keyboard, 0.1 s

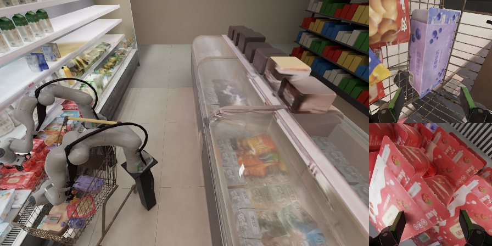R -1356 1204 963, -32 85 42, 55 53 -65, 87. L -871 1329 820, 26 68 68, -4 -70 71, 88. Camera 1426, 0 62 78, 100 0 0

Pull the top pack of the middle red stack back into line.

R> f7 L> x1
